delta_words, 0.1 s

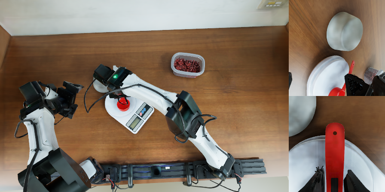R -104 793 358, -3 95 31, 99 0 12, 18. L -280 722 306, 31 74 60, 34 -68 65, 94. Camera 864, 0 92 39, 100 0 0

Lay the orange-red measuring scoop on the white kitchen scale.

R left 10 up 8 away 1 tipaway 3 tipleft 1 close 14 L right 0 open 1
